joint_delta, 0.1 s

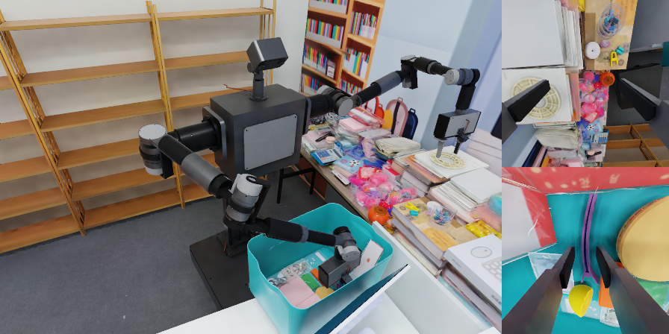R joints -9 107 -26 -50 103 58 64, 534 62 25, 0 17 -98, 1 -98 -17, 25. L joints -86 14 73 -114 -107 90 -15, 474 619 379, 9 -2 -100, -21 -98 0, 82. Torso joints 530. Base. Camera 943 -554 997, -71 42 -56, 51 86 0

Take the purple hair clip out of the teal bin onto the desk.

R495502500506499500498499 L500500500500500500500501 B500500500
